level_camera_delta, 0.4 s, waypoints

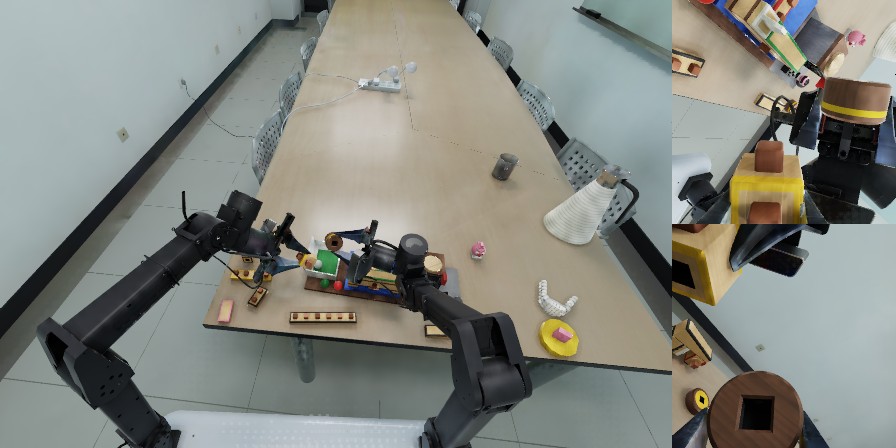R 15 578 464, -93 -2 37, 20 -87 44, 43. L -68 561 404, 77 62 14, 49 -72 50, 31. Camera 820, 1 74 67, 100 -2 0

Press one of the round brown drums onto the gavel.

R431529515488513526457 L500500500500500500469
